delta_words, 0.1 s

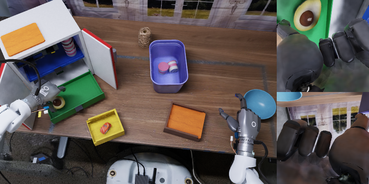R 382 952 411, -23 58 78, -73 43 -53, 76, tips -67 -120 237, -65 -209 236, -22 -139 132, -6 -145 127, 10 -152 120. L -368 1012 462, -17 97 15, 23 -11 97, 85, tips -64 121 221, -67 222 221, -24 151 121, -4 154 117, 18 153 117. Camera 1118, 0 90 45, 100 0 0

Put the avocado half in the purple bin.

R right 0 tipaway 0 open 1t500499500i500500500r500500500 L left 7 down 1 cw 1 tipleft 1 open 2t500500500i500500500m500500500
